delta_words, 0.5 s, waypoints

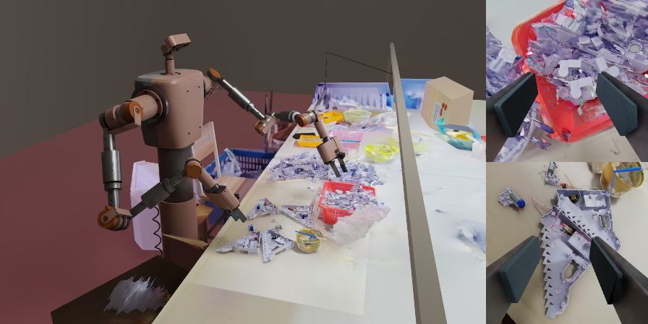R -13 780 1506, 59 80 9, 51 -29 -81, 45. L 452 728 1860, 43 86 -27, -66 9 -75, 55. Camera 895, 0 34 94, 100 0 0

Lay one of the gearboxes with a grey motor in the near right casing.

R right 33 down 23 away 83 tipnear 11 ccw 24 tipleft 18 close 1 L right 0 open 1
